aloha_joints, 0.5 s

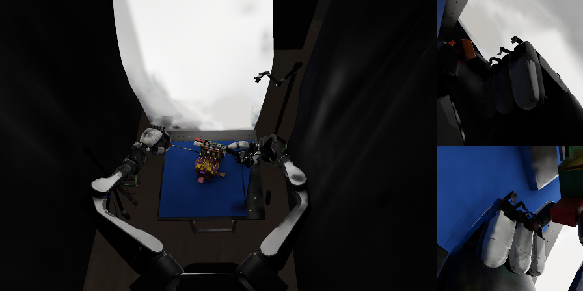R joints -25 -86 120 48 -58 15, 537 -84 81, 57 82 1, 5 -5 100, 24, tips 47 99 66, 49 48 71, 27 75 4, 40 74 -11, 54 71 -26. L joints 47 -64 93 1 -51 25, 561 218 96, 4 -88 -48, 84 -23 49, 10, tips 31 -93 69, 27 -57 71, 13 -73 13, 26 -76 -3, 41 -77 -14. Camera -139 -24 1206, 53 0 -85, 0 -100 0
[0.829, -1.112, 1.619, 0.019, -0.891, 0.435, 0.11, 0.031, -0.093, 0.069, 0.027, -0.057, 0.071, 0.013, -0.073, 0.013, 0.026, -0.076, -0.003, 0.041, -0.077, -0.014, -0.430, -1.494, 2.092, 0.830, -1.014, 0.265, 0.25, 0.047, 0.099, 0.066, 0.049, 0.048, 0.071, 0.027, 0.075, 0.004, 0.040, 0.074, -0.011, 0.054, 0.071, -0.026]

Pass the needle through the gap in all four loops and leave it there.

[0.829, -1.112, 1.619, 0.019, -0.891, 0.435, 0.00, 0.031, -0.093, 0.069, 0.027, -0.057, 0.071, 0.013, -0.073, 0.013, 0.026, -0.076, -0.003, 0.041, -0.077, -0.015, -0.433, -1.464, 2.072, 0.819, -1.022, 0.268, 0.00, 0.047, 0.099, 0.066, 0.049, 0.048, 0.071, 0.027, 0.075, 0.004, 0.040, 0.074, -0.011, 0.054, 0.071, -0.026]
